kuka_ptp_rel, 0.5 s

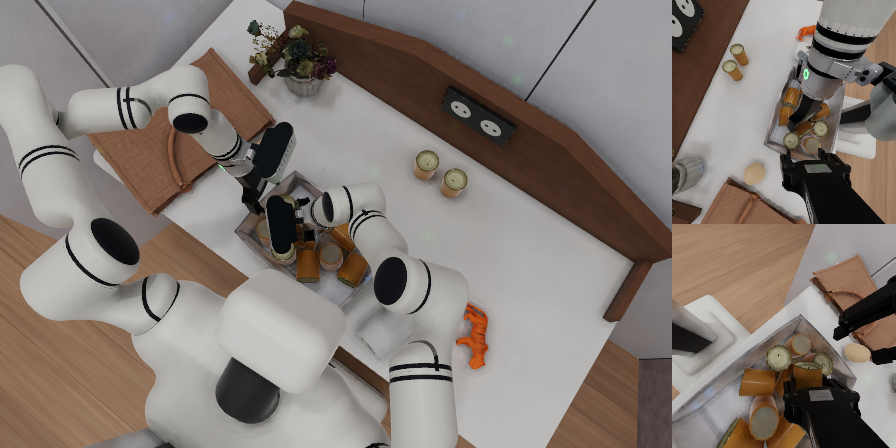R joints 111 121 -7 37 -29 36 -87, 267 180 81, -2 36 -93, 68 69 25, 51. L joints -25 -59 118 111 -82 -72 31, 258 249 161, 6 -21 -98, -96 -26 -1, 60. Camera 76 -66 1118, 22 17 -96, 59 -81 -1

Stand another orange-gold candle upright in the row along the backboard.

R: PTP_REL {A1 2.10, A2 -7.12, A3 1.36, A4 7.78, A5 0.24, A6 -0.06, A7 1.79}
R: GRIP(37.3)
L: PTP_REL {A1 12.19, A2 0.98, A3 -6.14, A4 -1.58, A5 -6.64, A6 8.38, A7 6.99}
L: GRIP(60.7)
